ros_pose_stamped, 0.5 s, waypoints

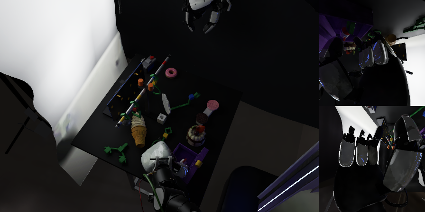R 429 -293 200, -12 56 -82, -98 -21 0, 30, tips 36 99 71, 38 44 76, 22 74 7, 37 72 -7, 50 71 -23. L 327 156 37, -51 -57 -64, 84 -48 -25, 27, tips 25 -97 78, 25 -43 79, 19 -76 9, 34 -74 0, 49 -77 -18. Camera 273 443 832, 21 -50 -84, -92 -40 0
right_pose: {position: {x: 0.4295, y: -0.2926, z: 0.1996}, orientation: {x: -0.741, y: 0.601, z: 0.235, w: 0.189}}
right_gripper: {position: 0.0297}
right_thumb: {thumb_x: 0.0356, thumb_y: 0.0987, thumb_z: 0.0708}
right_index: {index_x: 0.0379, index_y: 0.0440, index_z: 0.0761}
right_middle: {middle_x: 0.0219, middle_y: 0.0743, middle_z: 0.0067}
right_ring: {ring_x: 0.0374, ring_y: 0.0722, ring_z: -0.0066}
right_little: {little_x: 0.0495, little_y: 0.0715, little_z: -0.0225}
left_pose: {position: {x: 0.3270, y: 0.1555, z: 0.0374}, orientation: {x: 0.756, y: 0.499, z: -0.410, w: 0.107}}
left_gripper: {position: 0.0273}
left_thumb: {thumb_x: 0.0246, thumb_y: -0.0968, thumb_z: 0.0775}
left_index: {index_x: 0.0245, index_y: -0.0433, index_z: 0.0792}
left_middle: {middle_x: 0.0190, middle_y: -0.0758, middle_z: 0.0090}
left_ring: {ring_x: 0.0344, ring_y: -0.0743, ring_z: 0.0002}
left_little: {little_x: 0.0488, little_y: -0.0773, little_z: -0.0183}

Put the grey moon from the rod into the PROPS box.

right_pose: {position: {x: 0.4303, y: -0.2935, z: 0.1995}, orientation: {x: -0.741, y: 0.599, z: 0.235, w: 0.191}}
right_gripper: {position: 0.0349}
right_thumb: {thumb_x: 0.0357, thumb_y: 0.0975, thumb_z: 0.0706}
right_index: {index_x: 0.0379, index_y: 0.0447, index_z: 0.0758}
left_pose: {position: {x: 0.3367, y: 0.1596, z: 0.0664}, orientation: {x: 0.760, y: 0.495, z: -0.406, w: 0.108}}
left_gripper: {position: 0.0330}
left_thumb: {thumb_x: 0.0246, thumb_y: -0.0966, thumb_z: 0.0775}
